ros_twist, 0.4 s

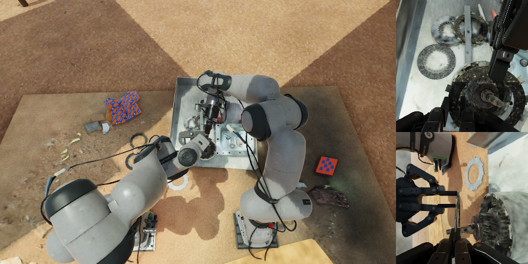R 368 -72 162, -84 25 -47, 47 -7 -88, 4. L 321 -13 143, 47 -7 -88, -3 -100 6, 20. Camera -93 -31 1139, 46 0 -89, -3 -100 -1

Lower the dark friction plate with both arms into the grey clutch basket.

right_twist: {linear: {x: 0.002, y: -0.002, z: -0.011}, angular: {x: -0.01, y: -0.01, z: 0.00}}
right_gripper: {position: 0.000}
left_twist: {linear: {x: 0.001, y: -0.001, z: -0.010}, angular: {x: 0.00, y: 0.00, z: -0.01}}
left_gripper: {position: 0.000}
